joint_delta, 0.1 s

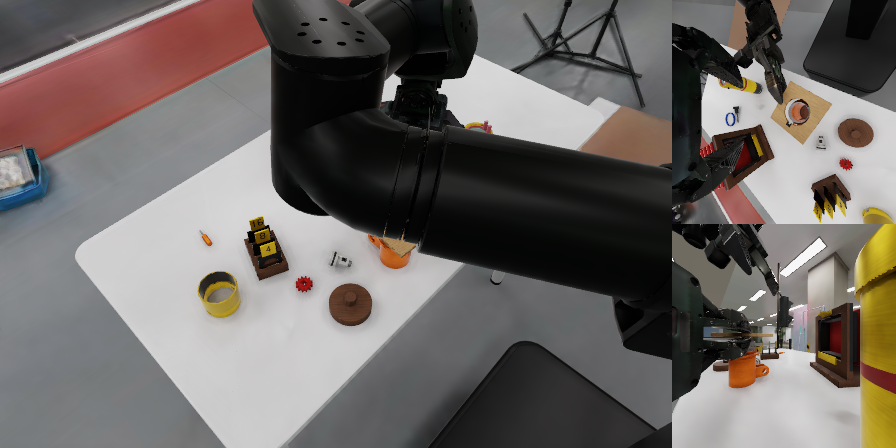R joints 14 -17 18 -96 -91 26 21, 382 5 116, 68 73 0, 0 0 -100, 7. L joints 79 148 79 -105 -68 -55 -23, 428 -3 211, 20 -33 -92, 86 51 0, 93. Camera 73 535 789, 45 -44 -77, -70 -71 0

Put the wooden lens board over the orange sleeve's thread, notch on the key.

R495500502506500499503493 L501500499500498501502499
